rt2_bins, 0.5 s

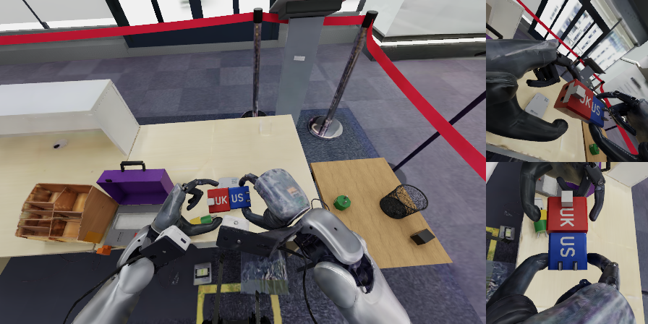R 393 -29 271, 36 56 -75, 88 7 47, 43, tips 72 92 130, 62 147 132, 38 110 68, 21 117 74, -1 120 70. L 390 36 266, 20 -95 -22, -88 -8 -47, 67, tips 54 -70 138, 46 -162 139, 17 -116 74, -1 -125 83, -22 -128 77. Camera 227 -33 638, 58 1 -82, -3 -100 -3

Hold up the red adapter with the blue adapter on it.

0 128 128 128 128 128 128 182 128 128 128 128 128 128 128 128 128 128 128 128 128 128 128 128 128 128 127 129 127 184 128 113 128 127 132 128 128 128 128 128 128 128 128 128 128
